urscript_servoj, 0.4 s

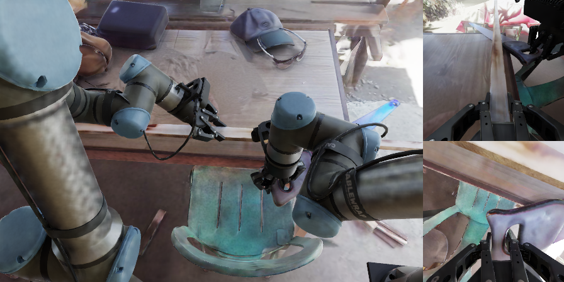R joints -21 -95 -140 -36 92 45, 249 -95 18, 0 0 -100, 40 -92 0, 35. L joints -92 -106 -136 -26 50 87, 396 64 49, 0 -67 -74, -100 0 0, 40. Camera -117 -12 750, 56 12 -82, 12 -99 -6
servoj([-0.3731, -1.6556, -2.4374, -0.6294, 1.6002, 0.7918]) # right
rq_move(154) # right
servoj([-1.6061, -1.8434, -2.3799, -0.4466, 0.8641, 1.5126]) # left
rq_move(139) # left

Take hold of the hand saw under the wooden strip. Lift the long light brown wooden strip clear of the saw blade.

servoj([-0.3130, -1.6493, -2.4215, -0.6464, 1.6010, 0.9287]) # right
rq_move(254) # right
servoj([-1.6071, -1.8423, -2.3799, -0.4454, 0.8638, 1.5117]) # left
rq_move(255) # left
